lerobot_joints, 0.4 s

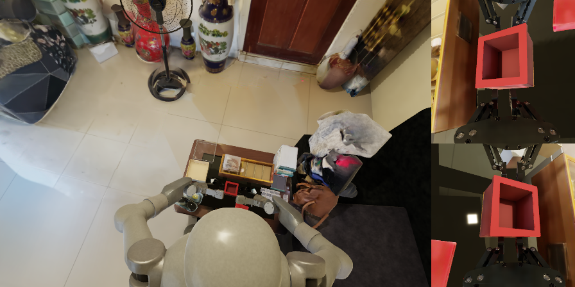R joints 15 39 -62 -75 -8 -7 12, 375 -97 31, 44 63 -64, 87 -13 47, 17. L joints -38 28 89 -61 -2 -15 -15, 394 7 34, 24 -73 -64, -88 12 -47, 16. Camera 69 42 1350, 42 1 -91, 6 -100 1
{"right_j1.pos": 14.5, "right_j2.pos": 39.0, "right_j3.pos": -62.0, "right_j4.pos": -74.8, "right_j5.pos": -8.3, "right_j6.pos": -6.9, "right_j7.pos": 11.8, "right_grip.pos": 24, "left_j1.pos": -38.0, "left_j2.pos": 28.2, "left_j3.pos": 89.0, "left_j4.pos": -60.7, "left_j5.pos": -2.0, "left_j6.pos": -15.3, "left_j7.pos": -15.4, "left_grip.pos": 23}

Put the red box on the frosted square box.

{"right_j1.pos": 14.7, "right_j2.pos": 39.8, "right_j3.pos": -61.8, "right_j4.pos": -77.3, "right_j5.pos": -8.0, "right_j6.pos": -5.9, "right_j7.pos": 12.5, "right_grip.pos": 24, "left_j1.pos": -38.3, "left_j2.pos": 29.0, "left_j3.pos": 88.9, "left_j4.pos": -63.4, "left_j5.pos": -2.3, "left_j6.pos": -14.2, "left_j7.pos": -15.9, "left_grip.pos": 24}
